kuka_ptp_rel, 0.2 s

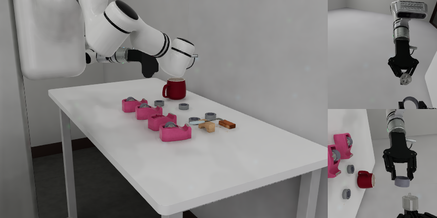R joints 15 86 58 76 -25 44 -203, 395 -73 246, 45 87 -17, 8 15 99, 3. L joints -24 -89 -23 -69 146 54 62, 372 17 236, 52 -85 5, -19 -18 -97, 34. Camera -184 -1149 440, 42 86 -29, 90 -44 0

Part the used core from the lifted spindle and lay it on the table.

R: PTP_REL {A1 -1.08, A2 -1.06, A3 0.50, A4 0.15, A5 0.37, A6 1.38, A7 -0.19}
R: GRIP(0.0)
L: PTP_REL {A1 4.07, A2 -0.98, A3 -1.34, A4 -3.38, A5 -6.89, A6 -3.07, A7 -5.92}
L: GRIP(0.0)
